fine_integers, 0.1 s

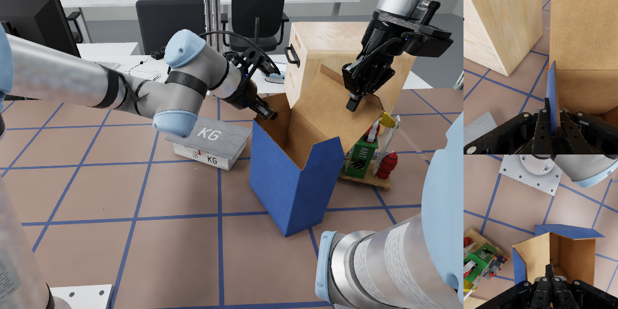R 319 -294 349, -6 19 -98, -36 91 20, 0. L 444 -153 252, 30 -67 -68, -92 -39 -3, 4. Camera -168 -14 644, 76 -4 -65, -5 -100 -1
31915,-29351,34927,5702,-30521,-3170,0,44423,-15272,25200,21117,-14239,9456,389

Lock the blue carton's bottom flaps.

25783,-22003,30154,5721,-30522,-3198,2,44427,-15283,25221,21101,-14241,9460,5
